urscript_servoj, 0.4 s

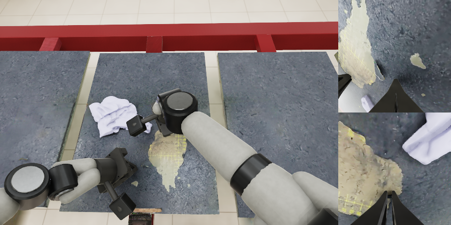R joints -36 -6 -45 -51 -55 15 -75, 533 28 11, 1 1 -100, 93 37 1, 6. L joints -24 56 -51 -101 -56 -23 -26, 414 121 16, 28 -49 -83, -40 72 -56, 0. Camera 268 8 570, 50 3 -87, 1 -100 -3
servoj([-0.6354, -0.1110, -0.7787, -0.8973, -0.9651, 0.2703, -1.3009]) # right
rq_move(239) # right
servoj([-0.4158, 0.9737, -0.8921, -1.7574, -0.9739, -0.4023, -0.4511]) # left
rq_move(255) # left

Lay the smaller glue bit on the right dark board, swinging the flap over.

servoj([-0.6465, -0.1071, -0.7783, -0.9078, -0.9556, 0.2711, -1.3175]) # right
rq_move(254) # right
servoj([-0.4094, 0.9579, -0.8918, -1.7523, -0.9845, -0.3905, -0.4475]) # left
